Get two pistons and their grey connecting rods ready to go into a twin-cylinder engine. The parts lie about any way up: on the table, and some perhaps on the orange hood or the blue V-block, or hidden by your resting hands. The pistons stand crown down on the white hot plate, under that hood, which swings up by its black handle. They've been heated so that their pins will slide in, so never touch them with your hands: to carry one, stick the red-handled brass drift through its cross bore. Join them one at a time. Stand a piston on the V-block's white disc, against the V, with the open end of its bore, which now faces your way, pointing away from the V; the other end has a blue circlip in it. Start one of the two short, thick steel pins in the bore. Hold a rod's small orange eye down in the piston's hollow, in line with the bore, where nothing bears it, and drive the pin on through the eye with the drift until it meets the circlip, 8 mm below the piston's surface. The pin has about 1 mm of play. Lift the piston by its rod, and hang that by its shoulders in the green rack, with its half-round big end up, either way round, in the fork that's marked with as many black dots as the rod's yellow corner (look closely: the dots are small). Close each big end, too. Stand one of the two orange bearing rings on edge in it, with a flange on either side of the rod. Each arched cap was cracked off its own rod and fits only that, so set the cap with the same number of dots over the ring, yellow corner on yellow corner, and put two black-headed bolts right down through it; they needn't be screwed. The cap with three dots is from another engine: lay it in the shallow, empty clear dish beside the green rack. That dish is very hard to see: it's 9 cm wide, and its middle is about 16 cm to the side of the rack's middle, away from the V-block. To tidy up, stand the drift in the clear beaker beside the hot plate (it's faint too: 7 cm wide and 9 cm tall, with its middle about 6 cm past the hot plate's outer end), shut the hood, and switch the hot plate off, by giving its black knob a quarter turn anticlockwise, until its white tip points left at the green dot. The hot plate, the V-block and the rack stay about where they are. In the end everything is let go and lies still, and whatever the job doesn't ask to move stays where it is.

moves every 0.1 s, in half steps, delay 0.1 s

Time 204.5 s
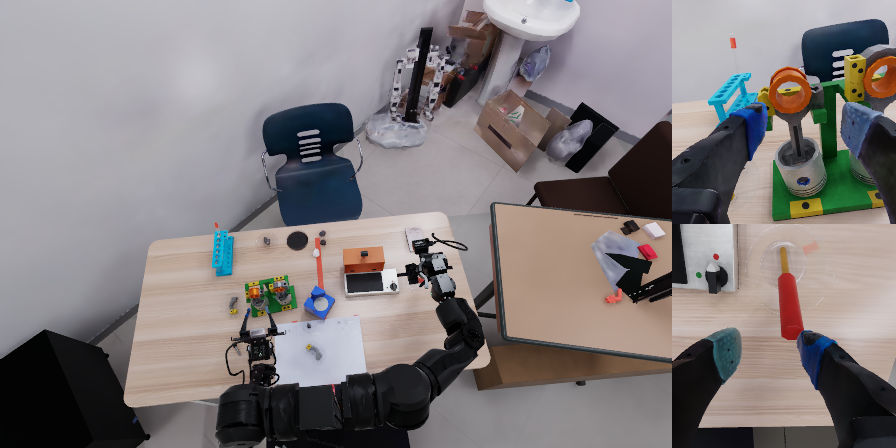C561 R553775355502597523599495512036e562717291 L425778334488490599598517513046e427746243

R446508493516500497500 L526510480480510504500
R466532493510500497500 L522510482482510504500
R474554500510504497500 L526514482476510504500
R469564491506502499500 L526514480478510504500
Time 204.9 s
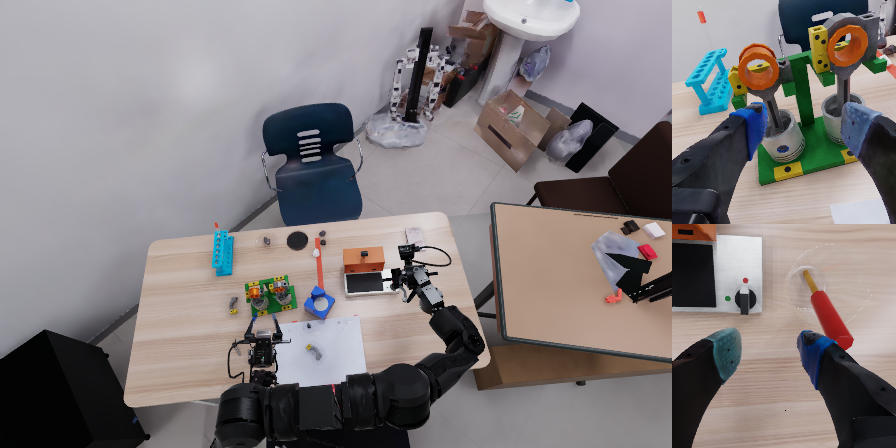C561 R543778355505593536599491509036e562720288 L430781330496507600598522503046e423743237

R477566492506502499500 L534514477473514506500
R482570494506504497500 L537520471465514507500
R487560491 L541518469465516505500
R491544491500502498500 L543518470465518505500
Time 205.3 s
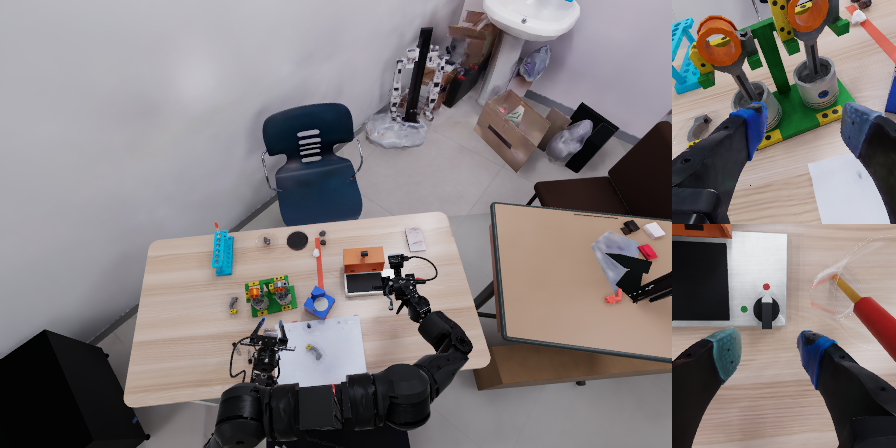C561 R537791355506591541599490507036e558726288 L436785326503528596596525490046e418740234

R500520498 L541518471465516507500
R503510494 L542516476467516507500e490492499
R504502496 L542516474465516505500
R504502498 L538516473465514505500
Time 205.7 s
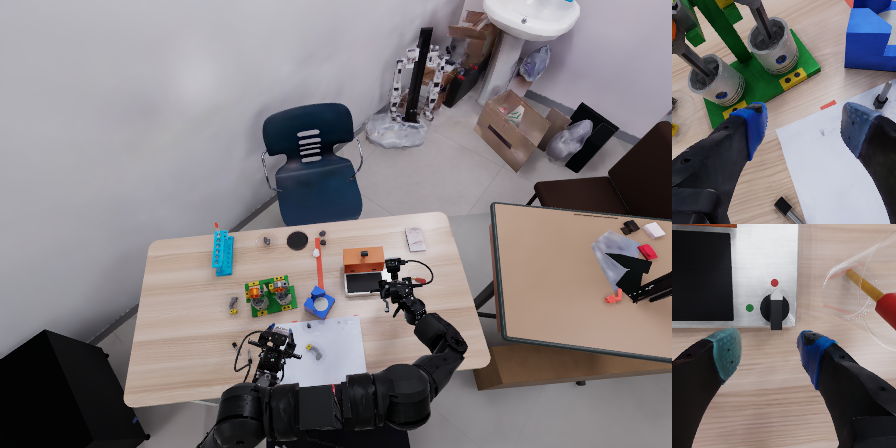C561 R536794354507591542599489507036e556728288 L444789320510552585593525473046e415738234

R504502498 L538516473465516507500
R504502498 L540514475467516507500
R504502498e497508492 L540514475467516505500
Re497508492 L540516475465516505500
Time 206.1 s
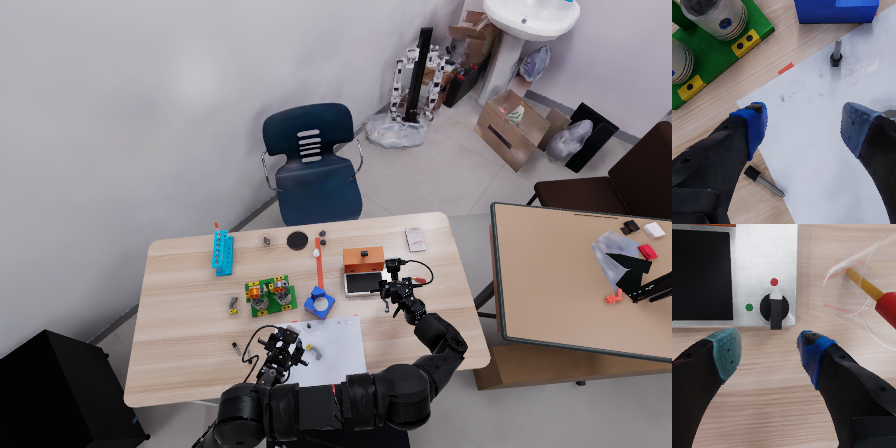C561 R537794354508590542599488507036e556728288 L451794314515573567589520458046e414739237

L540516475465514505500
L540516475467514505500
L525508486482508502500
L523506488482508502500
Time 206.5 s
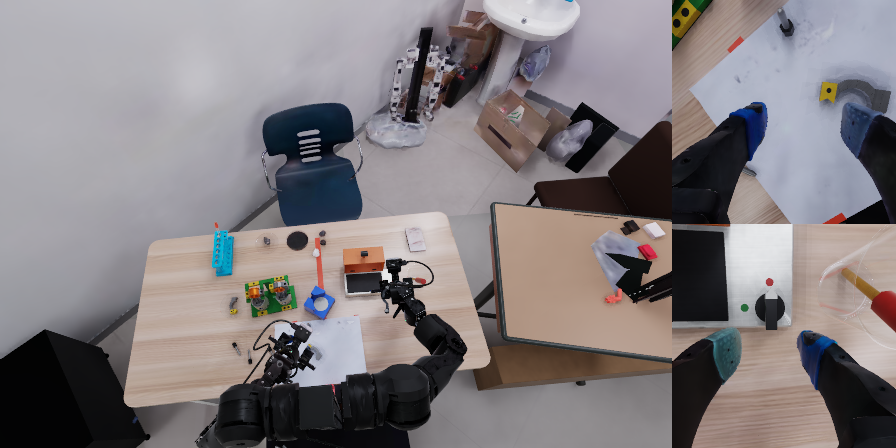C561 R537795354508590542599488506036e555729287 L458797309517586547583513446046e417742242

L524512480476510504500
L527510484480510502500
L513508491488504501500
L513508491488504501500
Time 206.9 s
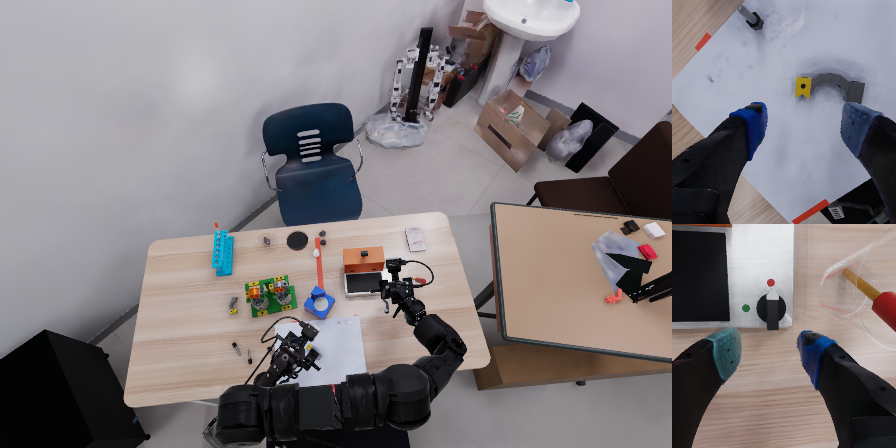C561 R537794354508590542599488506036e555729287 L462799306517592535580508441046e419744246

L511508487486504503500
L515506487488506501500
L513508487488506501500
L513508487488506503500
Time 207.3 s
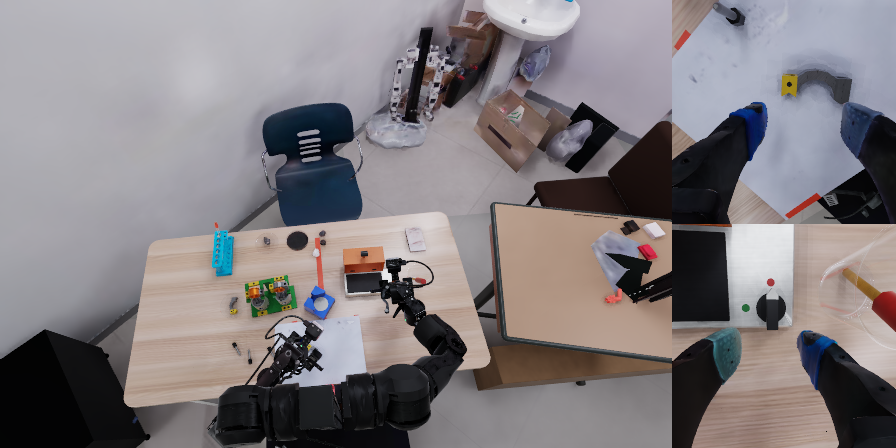C561 R537794354508590542599488506036e555729287 L464800305517595527578504438046e421745249

L513508489488506503500
L511506493492504501500
L505502494
L501502494
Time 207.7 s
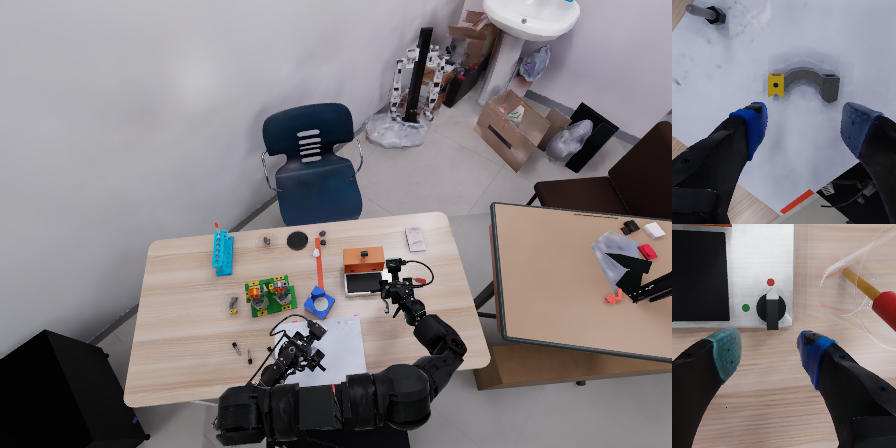C561 R537795354508590542599488506036e555729287 L466801303516596521577501436046e423746251

L501502494
L500500496
L500500496
L500500496
hold
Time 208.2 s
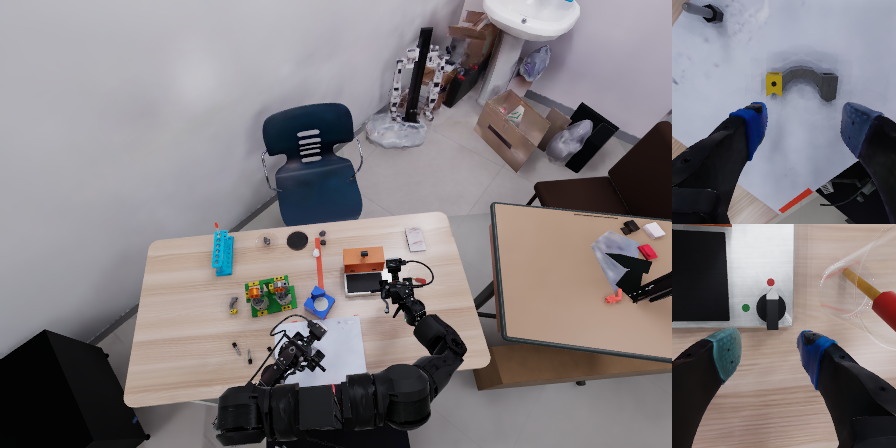C561 R537795354508590542599488506036e555729287 L466801303516597521577501436046e423746251

hold
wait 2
R499520510502500502488 L502514502500500500530
R501534516502500502488 L502524504500500500530
R503528512500500500494 L502520504500500500517
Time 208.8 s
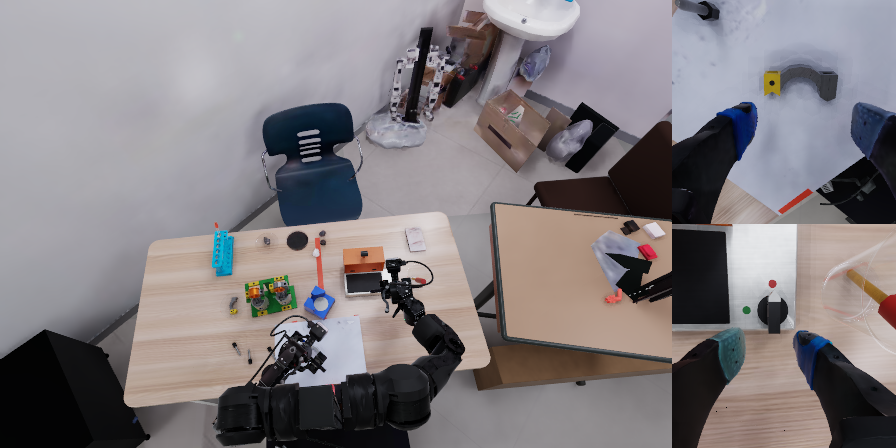C561 R536797355507591542599489507028e554730288 L466803303516597520576501435066e423746251

R505516510 L503520506
R503508512 L505524508
R501506510 L503524506
R501504508 L503518506
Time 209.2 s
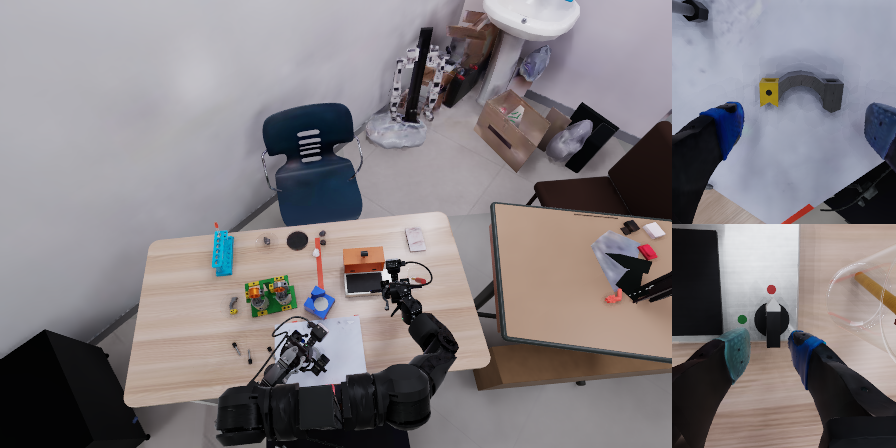C561 R537801356507591541599489506025e551732289 L467807303516597519576500435076e425747252

R499502508 L503514506
R499502508 L503512508
R499502506 L503514508
R499500506 L503514506
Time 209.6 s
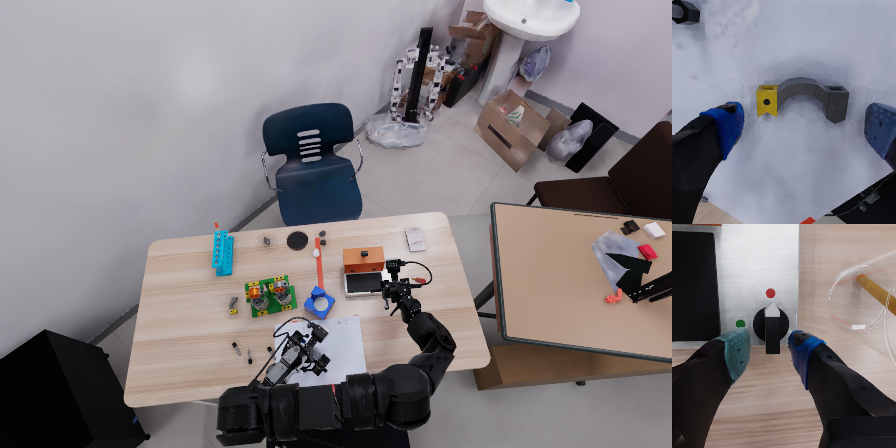C561 R537802357507591541599490506025e550732290 L467810303516597519576500436076e426747253

R499500506 L504510504
R499498506 L504504504
R500498504 L503500506
R500498504 L501500506
